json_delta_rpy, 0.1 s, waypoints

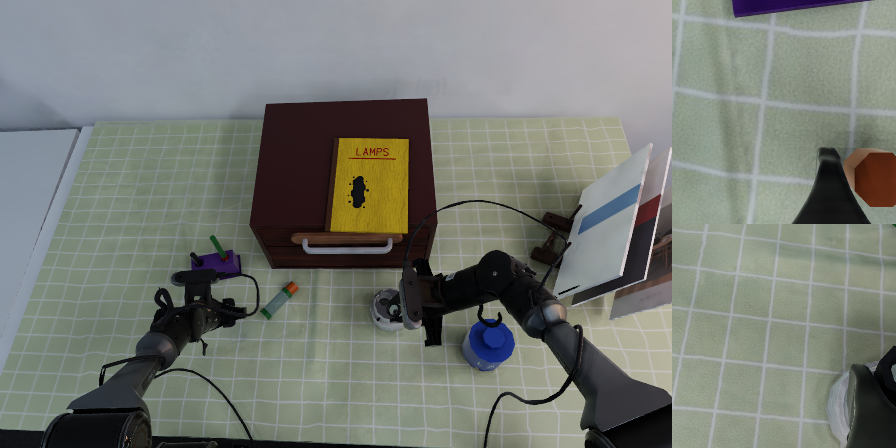R 257 -37 163, 0 64 -77, 99 12 10, 24. L 283 323 43, 42 5 -91, 10 -99 0, 43. Camera 3 -11 945, 47 10 -88, 7 -99 -8

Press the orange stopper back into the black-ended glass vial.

{"right": {"position": {"x": -0.6, "y": -0.1, "z": -0.2}, "rotation": {"roll": -0.1, "pitch": -0.5, "yaw": 0.6}, "grip": 0.00}, "left": {"position": {"x": -1.5, "y": 0.2, "z": -15.4}, "rotation": {"roll": -0.2, "pitch": 0.7, "yaw": -0.1}, "grip": 0.00}}
